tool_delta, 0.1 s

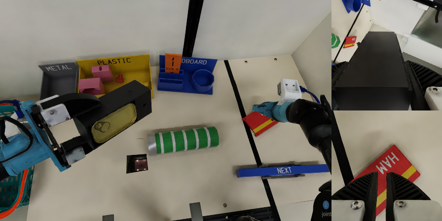R 387 631 291, 16 89 43, 98 -8 -20, 10. L -129 368 149, 79 24 57, -1 -92 40, 67. Camera 706, 2 91 42, 100 -2 0

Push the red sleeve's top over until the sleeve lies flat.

R487486495497493461534 L500500500500500500460
